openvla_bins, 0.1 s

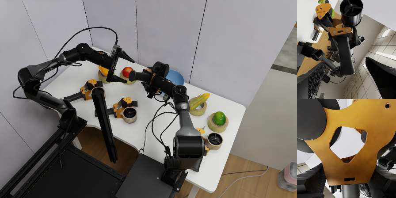R -5 -108 1099, -60 -40 69, -40 90 18, 73. L -91 -125 1043, 92 39 2, 37 -86 -36, 96. Camera 1144, 1 -63 -77

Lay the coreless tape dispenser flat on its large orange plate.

128 128 128 128 128 128 103 127 129 126 124 128 127 247
